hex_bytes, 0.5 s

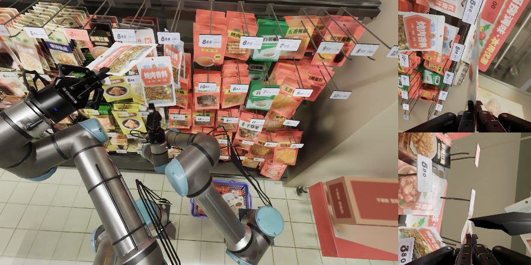R -188 649 538, -10 -80 59, -17 -57 -80, 1. L -233 345 394, 64 0 77, -29 -93 24, 4. Camera 1941, 2 85 53, 100 -2 0

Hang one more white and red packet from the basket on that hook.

7B680581E82979C7EAFFF800800800800800800FFA
